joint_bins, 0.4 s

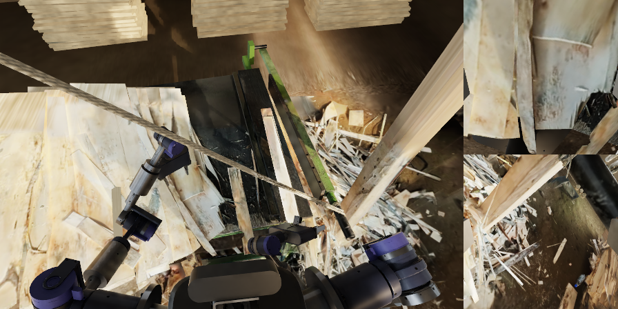R joints 100 -110 -118 -109 -89 120 12, 274 -334 1051, 32 -82 -47, -47 -57 68, 90. L joints 29 92 -65 -75 -29 129 -79, 545 215 1072, 0 0 -100, 49 -87 0, 90. Camera -105 6 2148, 57 -4 -82, -9 -100 -2

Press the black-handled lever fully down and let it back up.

54 132 151 124 78 50 117 255 128 128 128 128 128 128 128 255
